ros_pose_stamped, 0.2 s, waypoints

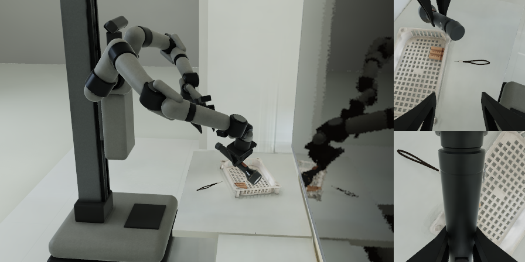R 472 -161 126, -18 37 -91, 61 77 19, 22. L 347 -12 198, 35 -66 -67, -91 -42 -7, 50. Camera 496 -1750 828, -10 93 -34, 99 11 0
right_pose: {position: {x: 0.4723, y: -0.1612, z: 0.1259}, orientation: {x: -0.305, y: -0.929, z: -0.149, w: 0.147}}
right_gripper: {position: 0.0219}
left_pose: {position: {x: 0.3474, y: -0.0123, z: 0.1980}, orientation: {x: 0.761, y: -0.504, z: 0.359, w: 0.195}}
left_gripper: {position: 0.0497}

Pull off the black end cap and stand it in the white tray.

right_pose: {position: {x: 0.4699, y: -0.1710, z: 0.1274}, orientation: {x: -0.337, y: -0.914, z: -0.161, w: 0.158}}
right_gripper: {position: 0.0194}
left_pose: {position: {x: 0.3527, y: -0.0238, z: 0.2033}, orientation: {x: 0.759, y: -0.487, z: 0.381, w: 0.204}}
left_gripper: {position: 0.0495}
